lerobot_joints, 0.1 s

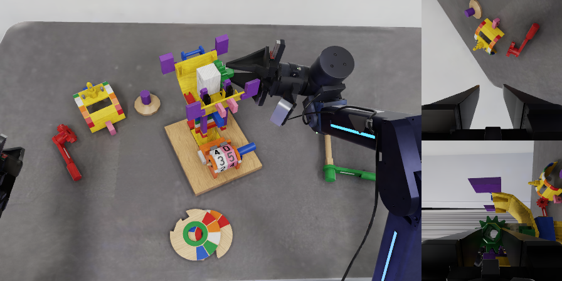R joints 10 121 74 64 -74 -73, 440 -49 238, 7 99 7, -3 8 -100, 26. L joints 8 36 45 -43 7 -56, 243 309 227, 81 0 -58, -51 49 -71, 31. Camera 8 -2 700, 51 -2 -86, 0 -100 2
{"right_j1.pos": 10.4, "right_j2.pos": 120.5, "right_j3.pos": 73.7, "right_j4.pos": 64.1, "right_j5.pos": -74.3, "right_j6.pos": -73.0, "right_grip.pos": 30, "left_j1.pos": 8.5, "left_j2.pos": 35.7, "left_j3.pos": 44.8, "left_j4.pos": -42.5, "left_j5.pos": 7.1, "left_j6.pos": -56.2, "left_grip.pos": 35}

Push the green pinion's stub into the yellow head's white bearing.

{"right_j1.pos": 10.4, "right_j2.pos": 120.5, "right_j3.pos": 73.7, "right_j4.pos": 64.2, "right_j5.pos": -74.5, "right_j6.pos": -73.0, "right_grip.pos": 0, "left_j1.pos": 8.5, "left_j2.pos": 35.7, "left_j3.pos": 44.8, "left_j4.pos": -42.5, "left_j5.pos": 7.1, "left_j6.pos": -56.2, "left_grip.pos": 39}
